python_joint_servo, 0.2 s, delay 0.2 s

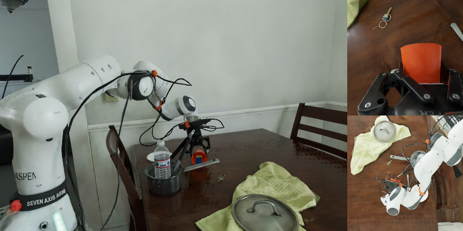R joints 7 66 4 -56 -29 97 -15, 674 -1 30, -31 -49 -81, -62 75 -22, 72. Camera -107 -636 478, 68 70 -21, 71 -70 -5
arm.servo_j([0.122, 1.150, 0.078, -0.982, -0.507, 1.687, -0.260])
arm.gripper.move(0.072)

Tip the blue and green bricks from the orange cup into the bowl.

arm.servo_j([0.120, 1.070, 0.084, -1.028, -0.503, 1.657, -0.272])
arm.gripper.move(0.031)
